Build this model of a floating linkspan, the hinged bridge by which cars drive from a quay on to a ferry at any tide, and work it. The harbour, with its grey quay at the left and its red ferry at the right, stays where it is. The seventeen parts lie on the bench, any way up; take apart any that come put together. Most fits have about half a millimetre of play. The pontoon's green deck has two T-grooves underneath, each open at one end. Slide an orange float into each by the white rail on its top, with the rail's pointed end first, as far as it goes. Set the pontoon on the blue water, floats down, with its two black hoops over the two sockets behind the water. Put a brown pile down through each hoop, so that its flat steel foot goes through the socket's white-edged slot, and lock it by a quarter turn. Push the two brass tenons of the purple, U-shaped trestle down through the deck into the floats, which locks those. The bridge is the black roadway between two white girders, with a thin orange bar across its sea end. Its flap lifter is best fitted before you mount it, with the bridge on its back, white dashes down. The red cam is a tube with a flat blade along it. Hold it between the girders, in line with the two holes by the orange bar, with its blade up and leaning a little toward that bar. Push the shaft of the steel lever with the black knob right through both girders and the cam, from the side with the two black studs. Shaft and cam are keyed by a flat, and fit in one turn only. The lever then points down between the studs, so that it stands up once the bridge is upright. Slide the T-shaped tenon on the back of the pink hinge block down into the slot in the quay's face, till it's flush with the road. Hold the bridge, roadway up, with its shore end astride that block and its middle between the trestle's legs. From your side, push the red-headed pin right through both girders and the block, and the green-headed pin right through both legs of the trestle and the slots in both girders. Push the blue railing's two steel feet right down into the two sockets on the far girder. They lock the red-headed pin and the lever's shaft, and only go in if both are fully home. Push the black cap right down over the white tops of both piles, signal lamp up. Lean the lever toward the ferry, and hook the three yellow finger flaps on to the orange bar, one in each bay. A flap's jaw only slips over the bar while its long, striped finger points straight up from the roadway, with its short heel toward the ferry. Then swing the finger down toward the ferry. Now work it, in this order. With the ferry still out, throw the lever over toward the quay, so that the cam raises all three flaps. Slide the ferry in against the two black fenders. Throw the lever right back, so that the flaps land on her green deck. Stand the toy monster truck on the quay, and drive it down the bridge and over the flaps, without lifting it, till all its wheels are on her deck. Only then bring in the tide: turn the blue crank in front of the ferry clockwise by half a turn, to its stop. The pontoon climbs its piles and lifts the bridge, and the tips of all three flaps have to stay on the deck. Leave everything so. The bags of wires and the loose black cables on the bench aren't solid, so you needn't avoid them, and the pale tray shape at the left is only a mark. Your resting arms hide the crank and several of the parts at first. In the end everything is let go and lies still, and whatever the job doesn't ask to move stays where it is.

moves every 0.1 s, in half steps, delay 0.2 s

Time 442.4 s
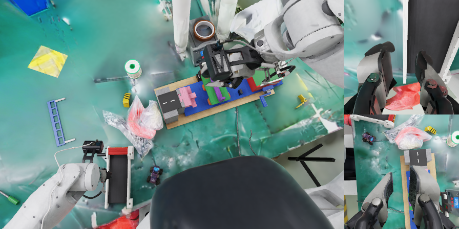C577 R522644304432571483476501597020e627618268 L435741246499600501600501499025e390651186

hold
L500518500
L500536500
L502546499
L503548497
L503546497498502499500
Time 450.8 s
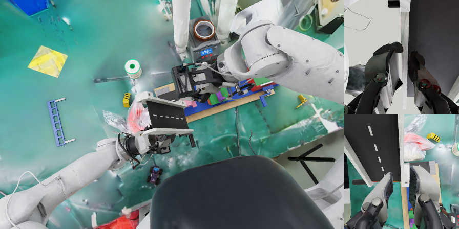C577 R506661300432571483477501597020e620624276 L503678276584450520477499597007e402664219

hold
R486514498
R474528495
R481522493
R485520494
R482520497
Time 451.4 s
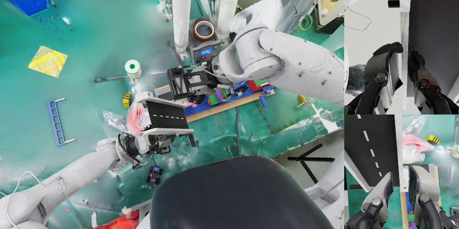C577 R503664300432571483477500597020e618624277 L503678277584450520477499597007e402664219

R486520496
R489516495
R488514497
R489516495
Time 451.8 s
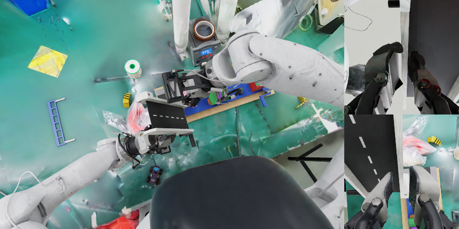C577 R500667299432571483477500597020e616625279 L503678277584450520477499597007e402664219

R490514497
R494510498
R494508498
R494510500
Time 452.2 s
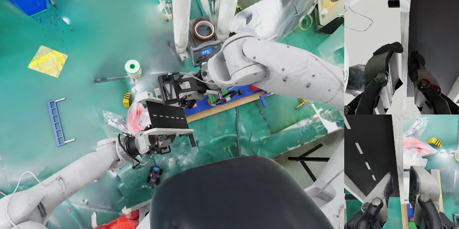C577 R498669298432571483476501597020e615626280 L503678277584450520477499597007e402664219

R494512498
R498508499
hold
R500502500501500498480
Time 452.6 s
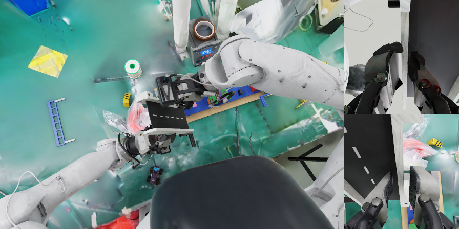C577 R497671298432571483476501597020e614626280 L503678277584450520477499597007e402664219

R500502500501500498480
R500500500501500498491
R501500502500500500495
R501500502500500500495
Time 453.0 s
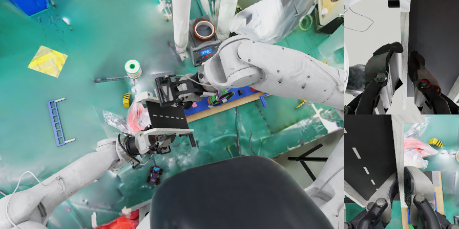C577 R496671298432572483476501597007e614626280 L503677276584450520476499597007e402664219

R502500501500500500495
R500500500
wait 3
L500500500500500500514
L500500500500500500514
L500502500500500500511
hold
hold
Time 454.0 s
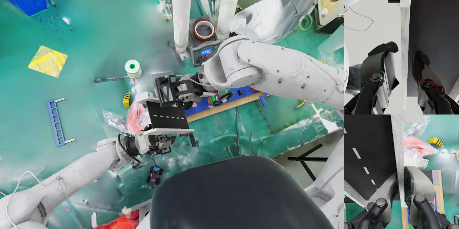C577 R497672298433572483476501597007e614626280 L503677276584449520477499597019e402664219

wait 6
R516520517503498488495 L482510497
R534540534506498477495 L467520493
R532540536506500477495 L466522495
R530538533508500477495 L462530488501500504500
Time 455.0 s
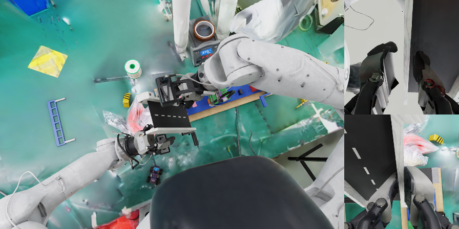C577 R499674300436575483475501597007e613626281 L501678276584449519477499597019e402664219

R534542536509498475495 L450538480502502507500
R532538534506498477495 L452538485502500507500e490508468
R532540536506500477495 L474534482508502515500e493506471
R536544541509500474495 L488530476515506521500
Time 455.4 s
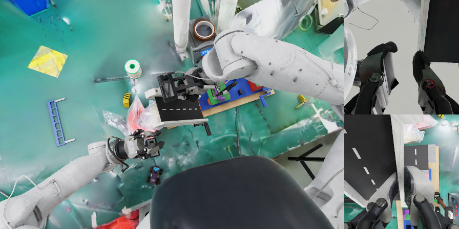C577 R506683307451586487475500597007e609624282 L491686272586452517478496598019e400664215

R532540534506498477495 L493522481514504518500
R532538534506498477495e478510511 L493524481516504519500
R537544539507498473495e476512512 L492532475516508523500
R531540531506500479495 L491526481514506518500
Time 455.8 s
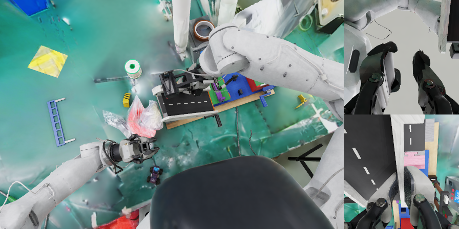C577 R513691315467594492474499597007e605624284 L490691267592463509484483597019e399663212

R531540531506500479495 L486528482516506519500e494496486
R539546538507498473495 L484536477518508524500e492494483
R533540532506498477495 L483528485514504518500
R533540532506498477495 L483528485514504518505
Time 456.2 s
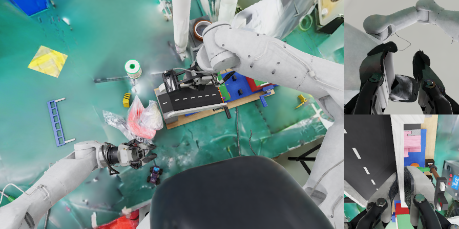C577 R520699322483598496473499596007e600625286 L488698262597477499494470595019e397661211

R539546538507498473495 L481534480519508522505
R535542532507500475495e463488506 L481528485516506519500
R533540532507500475495e459486507 L477528485514506518500
R540540542510498472495 L472536480517508521500
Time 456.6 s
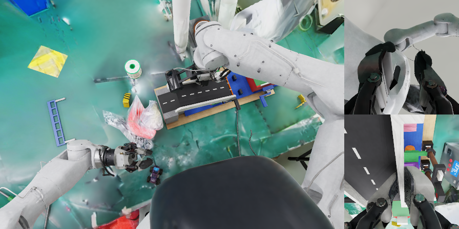C577 R527707328498600500472500596007e594626288 L484705258599491493503460592023e396659209

R538536537508498477495 L475530485516506519500
R537540533506498477495 L471532486514508518500
R541544538507498473495e448506507 L464536482517510521500
R535540532507498475495e449500505 L468530487514506518500
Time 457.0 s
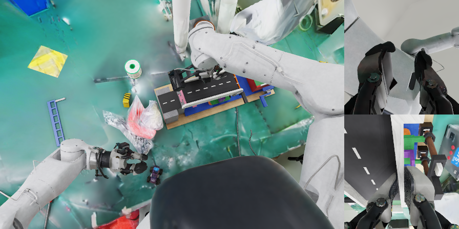C577 R533714335514599505471499596007e586626289 L479712254599506487515451586023e394656208

R522518518504500485495 L462532486516508519505
R508502508 L454542479520512524505
R504500501 L466528489514508518500
R506500502 L463524492512506516500
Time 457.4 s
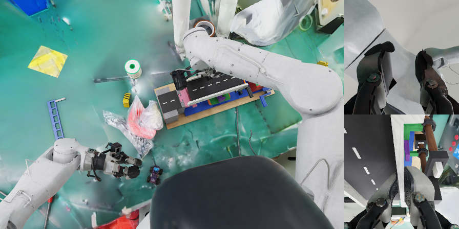C577 R537719339524597508471500596007e580626290 L471720250595523481529444578027e393653206

R504500501e490482497 L452534487517512521500
Re488480497 L457528490514508518500
R501496502 L457524492514508516500
L448532486517512521500
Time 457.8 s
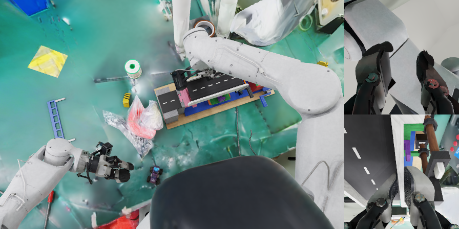C577 R538719339525597508471500596007e579626290 L464725248591536478540442571028e392650205

L455526490514508518500
L455522492512510516500
L444528487516514519500
L448524492512510518500
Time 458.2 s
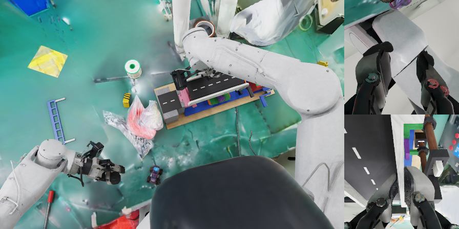C577 R538719339525597508471500596007e579625290 L455731245583550476553441562028e391648202

L446520492512508518506
L438522491515512521506
Re494488498 L444520491512512518500
Re494488498 L446516493512512516500
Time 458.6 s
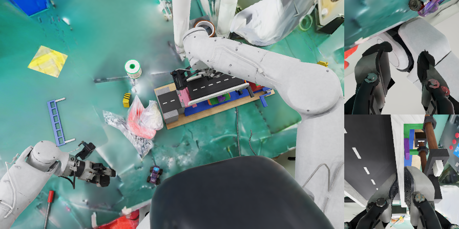C577 R538719339525597508471500596007e578624290 L443737243573563474566444551031e390645200

L436520491514514518500
L438518491512512518500
L440514492512512518500
L432514492511514520500
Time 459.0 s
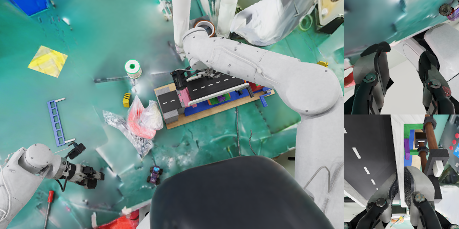C577 R538719339525597508471500596007e578623289 L431741240562574473577450539033e389643198

L436512491510514517500
L438510491510514517500
L432510490511514520500
L434508490510514517500
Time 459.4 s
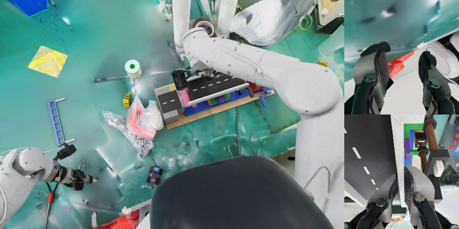C577 R538719339525596508471500596007e578623289 L416744238546584473588460525033e388641195

L436504491508516517500
L430504489509516519500
L432502490510516517500e501496475
L435500488506516516500
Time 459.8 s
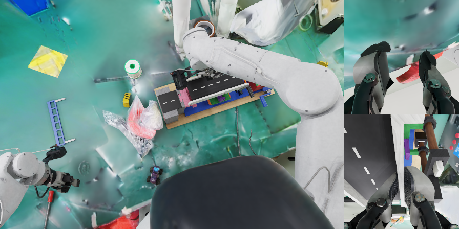C577 R538719339525597508471500596007e577623289 L402746236531592474595471511033e388639191

L435500488506516516500
L439500489506516516500
L462498494504508509500
L472498496502506507500
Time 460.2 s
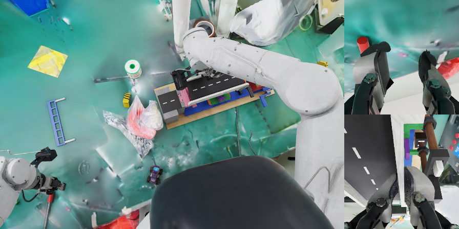C577 R538719339525597508471500596007e577623289 L388746233516596475599483498033e388638188

L466498495504510509500
L467496493502508507500
L477496494503506505500
L480498497503506505500
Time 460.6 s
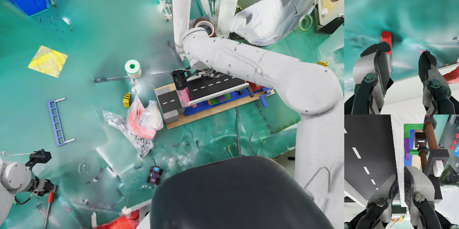C577 R538719339525597508471500596007e577623289 L382746232510597476599488492033e388637186

L484498498501504504500
L488498499501504504500
L488498499
L490500497501502502500
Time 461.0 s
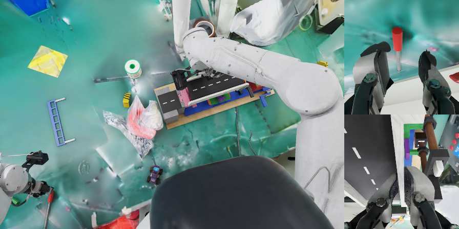C577 R538719339525597508471500596007e577623289 L379746231506597476599492489033e388636185

L488500499501504502500
L490498497
L496498499
hold
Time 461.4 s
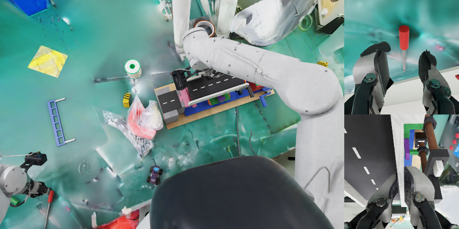C577 R538719339525597508471500596007e577623289 L376746231503597477599493487033e388636185

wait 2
L503522497502500507500
L506544491502498515500
L512548485499500510500
L510544486
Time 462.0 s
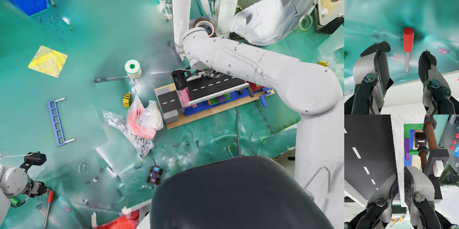C577 R538719339525597508471500596007e577623289 L375749230497598479599500488033e388637185

L503538488
L499536487
L500530492
L500524492
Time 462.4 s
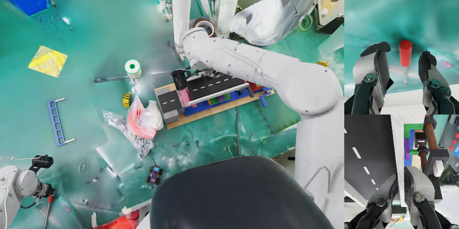C577 R538719339525597508471500596007e577623289 L377757228497598479599501487033e388639187

L499512496
L499504498
L500500500500500500494
L502502501500500500494
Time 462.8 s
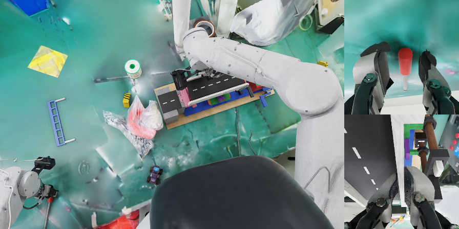C577 R538719339525597508471500596007e577623289 L377760227497598478599501487033e388640189

L502502501500500500487
L502500501500500500487
L500500500500500500487
L500500500500500500489
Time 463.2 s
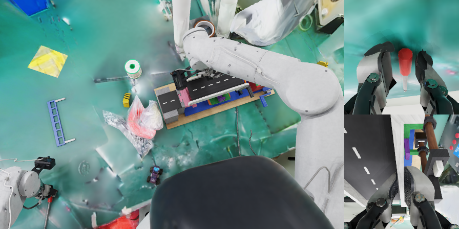C577 R538719339525597508471500596007e577623289 L377760227497598478599501487019e388640189

L500500500500500500491
L500500500500500500495
L500500500500500500495
L500484500500500500495
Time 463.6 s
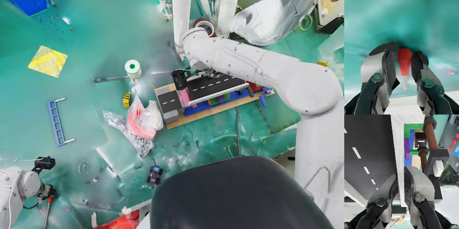C577 R538719339525597508471500596007e577623289 L377760227497598478599501487016e388640189

L500470500500500500504
L499462504
L498460506
L499476504
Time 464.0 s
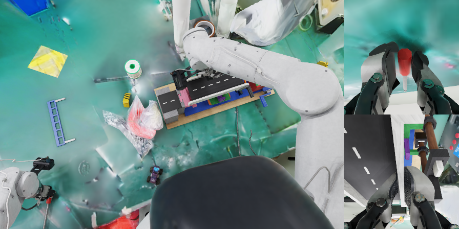C577 R538719339525597508471500596007e577623289 L377756227496597477599501487016e388639187

L501490504
L501498502
hold
hold
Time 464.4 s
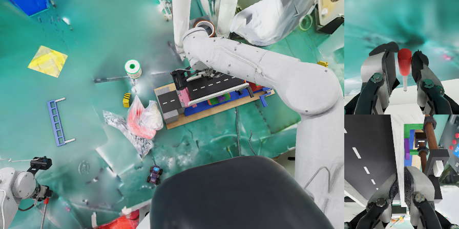C577 R538719339525597508471500596007e577623289 L377753227496597478599501487016e388637184

hold
L536474518502510501500
L573450535502520501500
L596438549504528499500
L596438549506530500500
L581450539506528500500
